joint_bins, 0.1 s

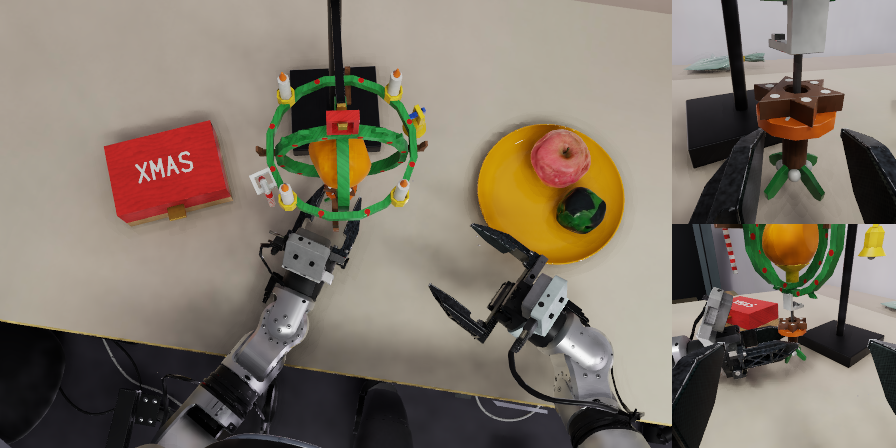R joints -39 -67 69 16 89 -46 56, 289 -127 129, 42 90 14, 91 -42 -1, 81. L joints -15 1 -23 14 0 -13 15, 355 20 58, 97 -22 8, -22 -97 1, 42. Camera 136 -17 828, 23 5 -97, 19 -98 0

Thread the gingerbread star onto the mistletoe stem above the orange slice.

128 128 128 128 128 128 128 254 128 128 128 128 128 128 128 132
